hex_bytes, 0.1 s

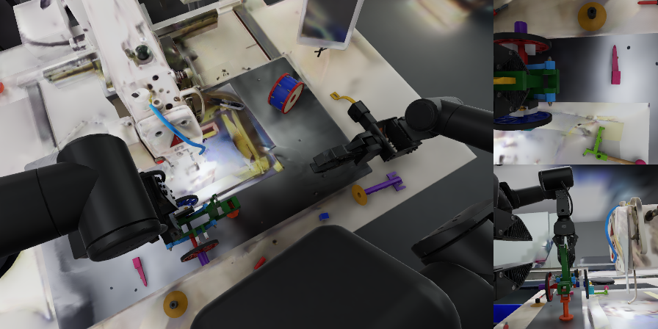R 170 603 257, -93 -8 -36, -6 100 -8, 28. L -167 623 109, -1 100 2, -47 -2 88, 16. Camera 757, 0 92 39, 100 0 0

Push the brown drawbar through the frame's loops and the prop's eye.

800800800800800800BBE7FC7FC81E800800800FFF
